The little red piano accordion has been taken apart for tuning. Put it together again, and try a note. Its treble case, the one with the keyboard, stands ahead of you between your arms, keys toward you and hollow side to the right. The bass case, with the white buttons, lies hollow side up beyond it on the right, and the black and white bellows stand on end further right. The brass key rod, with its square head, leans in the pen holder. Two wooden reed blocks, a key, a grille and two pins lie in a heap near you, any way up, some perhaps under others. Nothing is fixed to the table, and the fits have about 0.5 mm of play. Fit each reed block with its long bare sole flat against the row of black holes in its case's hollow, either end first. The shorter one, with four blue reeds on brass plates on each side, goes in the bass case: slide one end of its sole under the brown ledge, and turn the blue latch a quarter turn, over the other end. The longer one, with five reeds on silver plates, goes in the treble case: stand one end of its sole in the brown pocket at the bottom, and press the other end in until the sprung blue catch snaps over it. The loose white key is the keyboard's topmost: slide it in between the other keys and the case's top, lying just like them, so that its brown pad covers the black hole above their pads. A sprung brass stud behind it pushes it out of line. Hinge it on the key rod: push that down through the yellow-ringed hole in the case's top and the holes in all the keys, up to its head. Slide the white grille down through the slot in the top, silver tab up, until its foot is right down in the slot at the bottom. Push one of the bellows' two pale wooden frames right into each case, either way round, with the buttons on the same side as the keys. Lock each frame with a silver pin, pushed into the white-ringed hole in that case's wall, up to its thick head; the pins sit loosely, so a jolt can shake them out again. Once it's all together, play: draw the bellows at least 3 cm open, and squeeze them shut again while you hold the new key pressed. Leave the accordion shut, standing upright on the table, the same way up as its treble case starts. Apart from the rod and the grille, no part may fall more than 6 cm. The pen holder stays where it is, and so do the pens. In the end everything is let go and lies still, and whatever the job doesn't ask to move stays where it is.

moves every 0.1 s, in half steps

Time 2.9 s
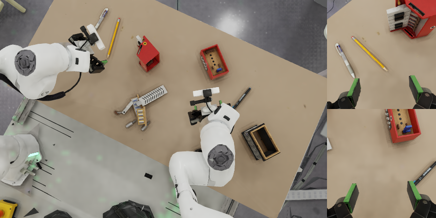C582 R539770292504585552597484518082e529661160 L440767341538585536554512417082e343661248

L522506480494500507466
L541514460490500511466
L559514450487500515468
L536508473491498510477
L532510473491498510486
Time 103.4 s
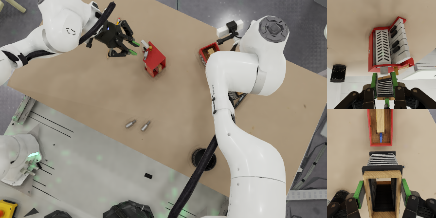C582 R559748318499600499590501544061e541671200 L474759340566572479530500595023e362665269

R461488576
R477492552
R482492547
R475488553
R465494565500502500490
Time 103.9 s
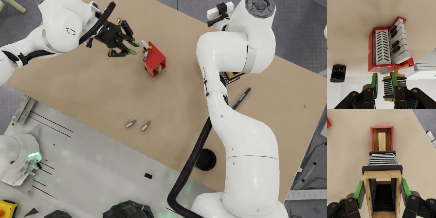C582 R551746332499600500590501544061e542679212 L474759340566572479530500595023e362665269

R474498555
R486500539
R488502527
R488510523
R490508522
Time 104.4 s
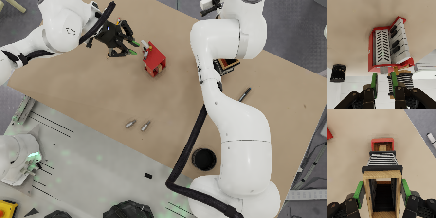C582 R547750341499600499590501543061e541689222 L474759340566572479530500595023e362665269

R493502518
R491500515
R491502515
R492504517
R494502516
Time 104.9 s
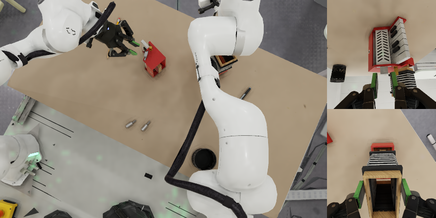C582 R546752344499600499590501543061e540692225 L474759340566572479530500595023e362665269

R494498511
R496494506
R497494503
R497494503
R497494503
R497494503
R497496503
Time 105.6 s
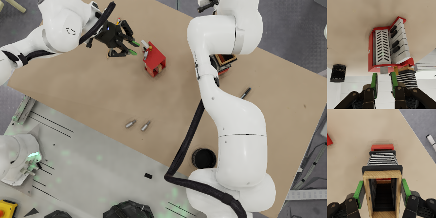C582 R545752345499600499590501543061e540693226 L474759340566572479530500595023e362665269

hold
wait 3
R500506500500502500490
R497512499
R497516499499500498490
R498510501
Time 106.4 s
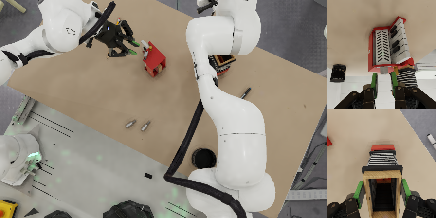C582 R545754345500600499591501542061e540693226 L474759340566572479530500595023e362665269

hold
hold
R500506500
R500512500
R500514500
R500512500
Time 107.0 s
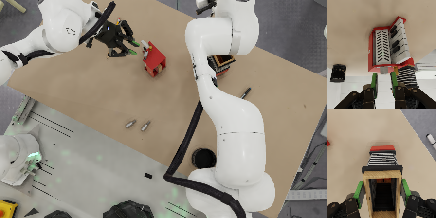C582 R545756345500600498591500542061e540693226 L474759340566572479530500595023e362665269

R500512500
R500512500
R502512499
R500512500
R499512498
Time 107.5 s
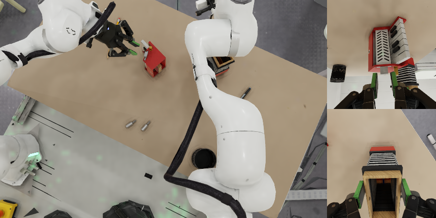C582 R545759345500600499591500542061e540693226 L474759340566572479530500595023e362665269

R499516498
R500518500
R500516500
R500514500
R500514500
R502512499
R502512499
R502512499
R501512497
R502512499
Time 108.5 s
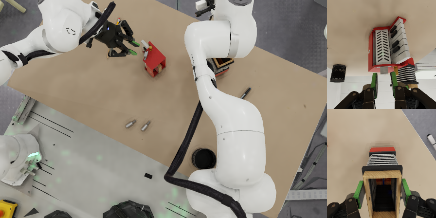C582 R545760345500600499591500542061e540693226 L474759340566572479530500595023e362665269

R500514500
R500512500
R500512500
R499506494500498500490
R497498488500496500490
R493500475500490500490
R488500464498484501490
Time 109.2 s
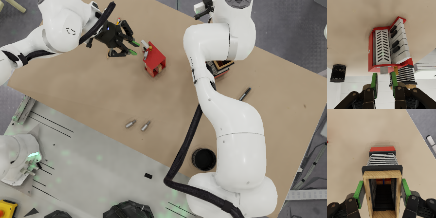C582 R544760343501600499588500547061e540689222 L474759340566572479530500595023e362665269

R482502449500478500490
R479502437500472500490
R476502430501470502490
R478502429499472503490
R479502433501472502490
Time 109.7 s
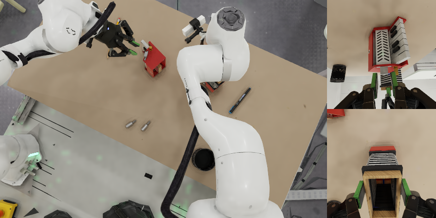C582 R539759327501600499574500568061e538676209 L474759340566572479530500595023e362665269

R477502434500472500490
R477502434500472500490
R481504441501474502490
R489504459501482502490
R492502466501488502490
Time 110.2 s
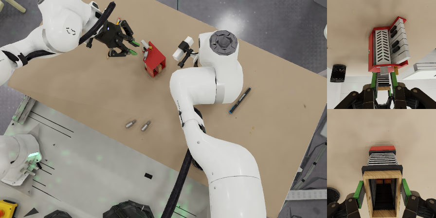C582 R534759314501600499557500582061e535669196 L474759340566572479530500595023e362665269

R492502471498488501490
R491502469500488500490
R492504473500490500490
R493502479501494502490
R495502483499494503490
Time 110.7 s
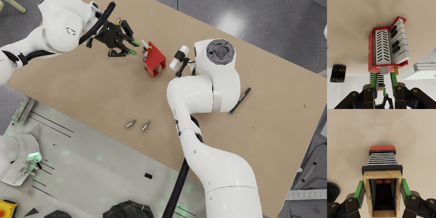C582 R533759309501600499550500587061e533666191 L474759340566572479530500595023e362665269

R495502483498494501490
R494504481500494500490
R495504478500494500490
R496502486
R499502492
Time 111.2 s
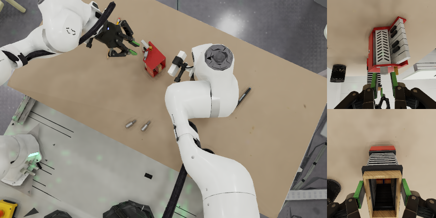C582 R532759306501600499546500589061e532665189 L474759340566572479530500595023e362665269

hold
hold
hold
hold
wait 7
R500502500500500500520 L499498494521520497500
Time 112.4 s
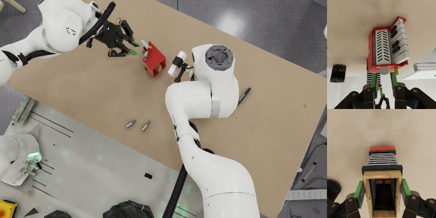C582 R532759305501600499546500589061e532665188 L474759340566572479533497594023e362665269

R500500500500500500520 L501496487541538493500
R500494500500500500520 L499494478546544495500
R502488504500500500514 L496498476546544495500
R502448504502500504506 L497500477544544496500
R503414501502498505500 L498502475544544496500
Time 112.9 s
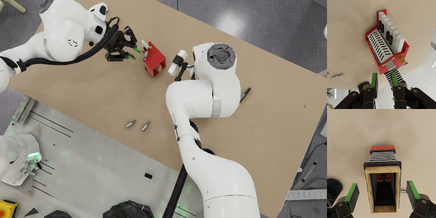C582 R531757305500600499547501588080e532665188 L475758335563576483563463569023e360664265

R507384497508498514500 L499502472543546499500
R508388494511500521500 L496502471543546499500
R519396494516500532500 L496504471543548499500
R525396491519500538500 L495506469543548499500
R535418485525500546500 L499506468541548499500
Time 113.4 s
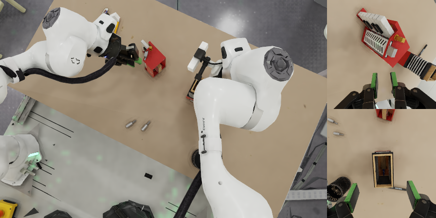C582 R536725303474596514547500588080e531662176 L475759327557581488582443510023e357662260

R541444480527498551500 L497506469541548499500
R545510478529500555500 L498508466539548500500
R545552478530500554500 L497508464540548502500
R538592481526500545500 L497508464540548502500
R534598487523500538500 L498508466540550502500
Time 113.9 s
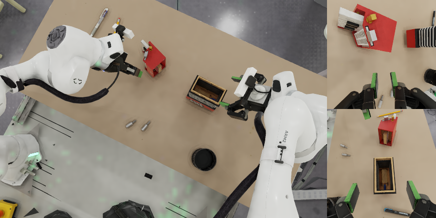C582 R546731297437571533547500588080e534661171 L475761319553584493575449458023e355662257

R524600494518500531500 L497510464538550503500
R523602497517500530500 L497510464539550505500
R519604494516500526500 L496510462537550505500
R518602496512500523500 L496510462537552505500
R514604498511500521500 L497512464536552506500
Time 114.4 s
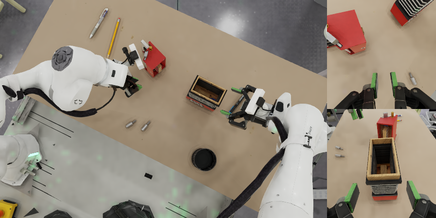C582 R551761295421545542547501588080e545666185 L475764308548588499540478411023e353661253

R513604499511498521500 L499514463536552506500
R513608499511498519500 L498514461536552506500
R512608501509500516500 L497512464534552507500
R508560503506500508500 L496512462534552507500
R502514504 L497512464533554510500
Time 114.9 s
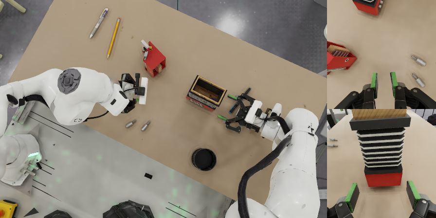C582 R553784294416530545547500588080e558676201 L476767298543590504491509401023e352661251

R502484504 L497516464533554510500
R500496500 L498516466533554510500
R499510498 L498514466531554510500
L499516463531554510500
R502496504 L499514468530554513500
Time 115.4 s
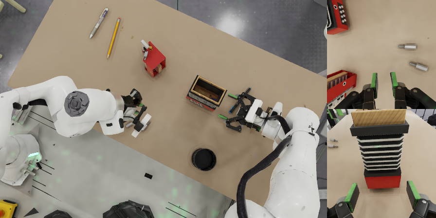C582 R553783294416531544547500588080e558675200 L476771288538592510442532425023e352661250

L499516468530554513500
L500516470528554514500
L500516470528554514500
L501518471526556515500
L501516471526556515500
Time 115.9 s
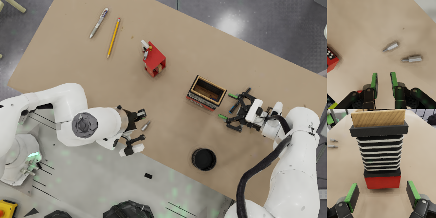C582 R553783294416531544547500588080e557675200 L476775280533593515412536468023e354661249

L499516474527556517500
L500516476527554517500
L501516478525554517500
L501516478523556518500
L502516479524556520500
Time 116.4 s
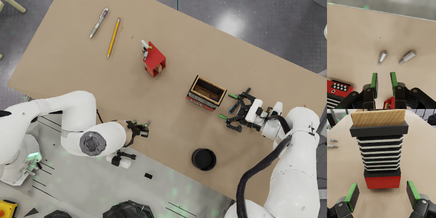C582 R553783294416531544547500588080e557675200 L476780272527594521407520531023e357662250

L500514480522556521500
L502516484522556521500
L500516485520556520500
L501510493512530512500
L502504499503506503500
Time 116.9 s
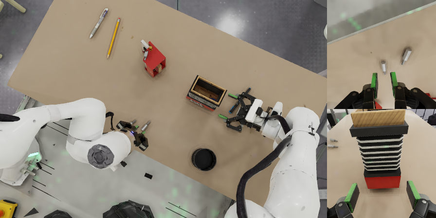C582 R553783294416531544547500588080e557675200 L476784268523594525426500567023e361663251

L502498504
hold
hold
hold
hold
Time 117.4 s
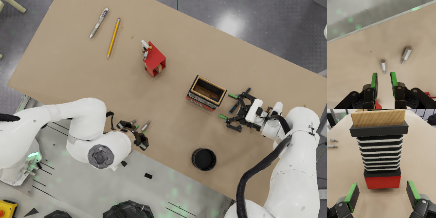C582 R553783294416531544547500588080e557675200 L476784269523594525426500567023e361663251

hold
hold
R484506509 L504518505
R470512516501500497500 L510532509500498500500
R467514519 L513536510
R474512516 L512526508
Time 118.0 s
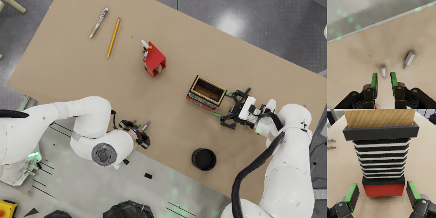C582 R548785297416532544546500589080e556675201 L477789270523594525425500566023e365664253

R485506511 L508516508500498500500
R485508511 L507518506
R485508511 L509518505
R493506510 L508510503
R494504507 L505508502
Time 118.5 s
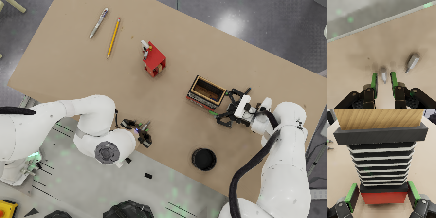C582 R544786298416532544546500589080e555676202 L478792271523594525425501566023e369665255

R491504508 L504510505
R487506510 L504516505
R489508509 L507514506
R496504506 L505506502
R500502504 L504500500
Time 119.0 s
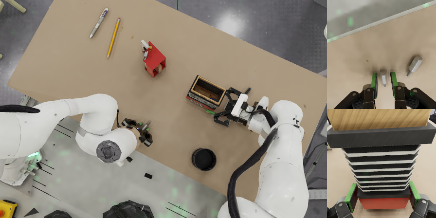C582 R542787300416532544546500589080e555676203 L479795272523594525425500566023e371665256

R502500504500500500460 L503500501502498499478
R502500504500500500460 L502500499500498500478
R501502502500500500460 L500502500501500502480
R498502501500500500460 L500502500501500502489
R498502501500500500460 L502502499500500500489
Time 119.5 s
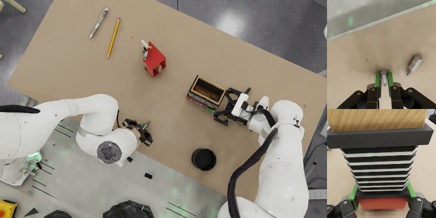C582 R542787300416532544546500589071e555676203 L479795272522594526424500565011e371665256

R498502501500500500460 L502502499500500500489
hold
hold
hold
L511466504498498496490
L520432506498498495490
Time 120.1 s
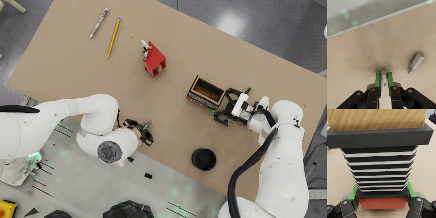C582 R542787300416532544547500589071e555676203 L481791272524594525424502565011e371666257

L545438513494494487490
L557476514491492484490
L573508518487492481490
L551504517493494488490
L548490514494494487490
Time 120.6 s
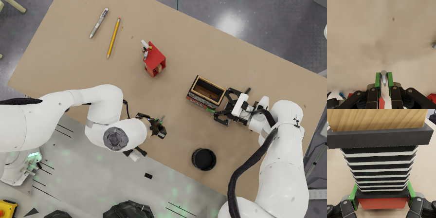C582 R542787300416532544547500589071e555676203 L494787276533592520421515560011e374667259

L557488510491492484490
L574496520489492481490
L550502515493494488490
L548494510493494488490
L558488514491492484490
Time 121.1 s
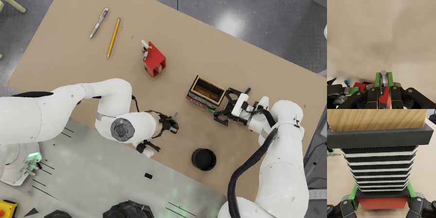C582 R542787300416532544547500589071e555676203 L509785280544588516420531551011e382671264

L572492519487492481490
L551502512490494487490
L539494509493496490490
L536488506494496492490
L537492510493496490490
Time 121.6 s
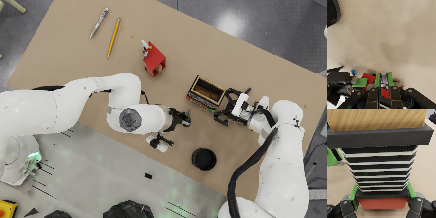C582 R542787300416532544547500589071e555676203 L521785283553584511422543545011e389676268

L532498508494498492490
L522494506495498493490
L519492503496498495490
L516492502
L517494504498498496490
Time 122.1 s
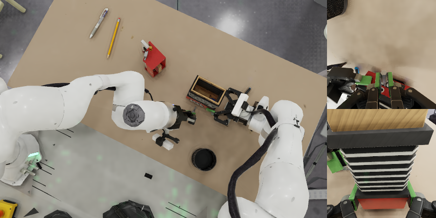C582 R542787300416532544547500589071e555676203 L526785284556582510423548542011e392679271

L517494504496498495490
L517494504496498495490
L510496502
L505494502
L502492499
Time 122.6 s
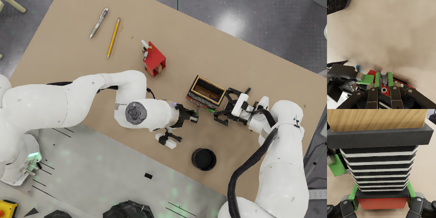C582 R542787300416532544547500589071e555676203 L528785285558581509423550540011e393681272

L502492499
L502494499
L500494500
L500496500
hold
hold
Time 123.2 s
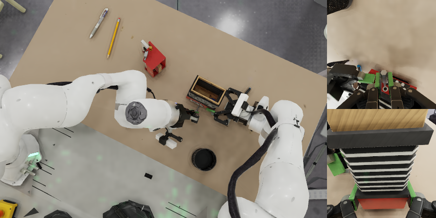C582 R542787300416532544547500589071e555676203 L529784285558581509423550540011e393680272

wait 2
L501498506
L503496512
L504496509
L505498502
L504502498
L507502506
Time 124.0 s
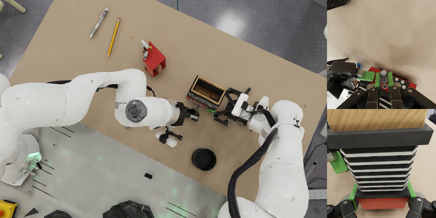C582 R542787300416532544547500589071e555676203 L529784286558581509423550540011e393680272

L509502511
L508502509
L508502509
L507500512
L507500512
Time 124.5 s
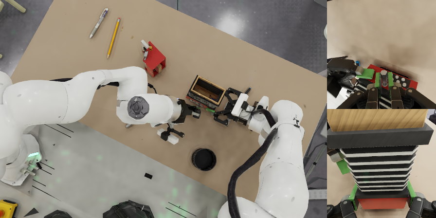C582 R542787300416532544547500589071e555676203 L530784289558581509423550540011e394682274

L508500509
L509500511
L508500509
L509500511
L508500509
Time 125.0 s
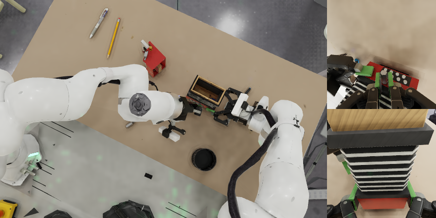C582 R542787300416532544547500589071e555676203 L532784291558581509423550540011e394683275

L508500509
L505500507
L505500507
L505500507
L505500507
L504500505
L504500505
L504500505
L504500505
L501500502500500500514
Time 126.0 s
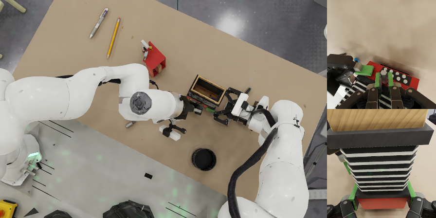C582 R542787300416532544547500588071e555676203 L532784292558581508423550540011e394683276

L500500500500500500510
L500498500500500500510
hold
L489484494
L476470495
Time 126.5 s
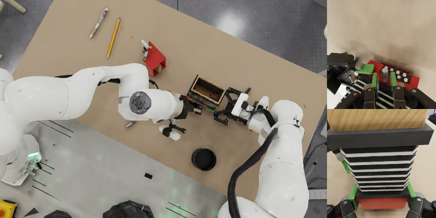C582 R542787300416532544547500588071e555676203 L531782292558581508423551540020e392682276

R499494498 L449448494491496500500
R500488500 L432438495482492499500
R494476501491502489490 L420446507471488498500
R494476501491502489490 L442470508476490500500
R487466499487504481490 L447480513473492499500
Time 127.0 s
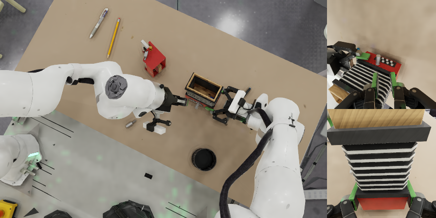C582 R541784301419540543548501588071e551673199 L516770294559581499421557523020e376672277

R494478496494504492490 L464482503475492498500
R490476498485506480490 L445474524471490498500
R491480500488504488490 L458484519478492501500
R483472501484504479490 L447478528471492499500
R493480499491504489490 L464484513478492501500
